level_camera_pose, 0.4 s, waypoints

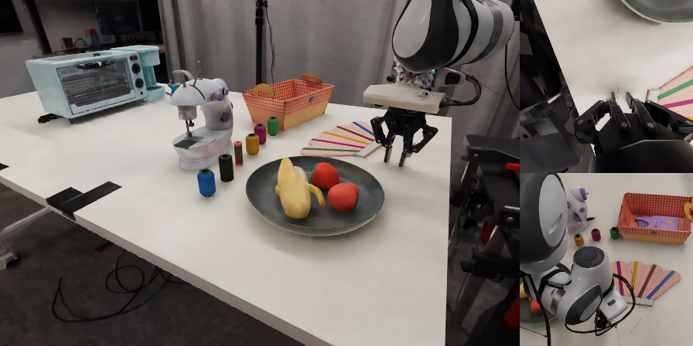R 304 307 600, 0 100 0, -75 -1 67, 30. Camera 320, -1 49 87, 100 3 0
R576577400500600500425499567030

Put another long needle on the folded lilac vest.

R576576400500600500425499566000
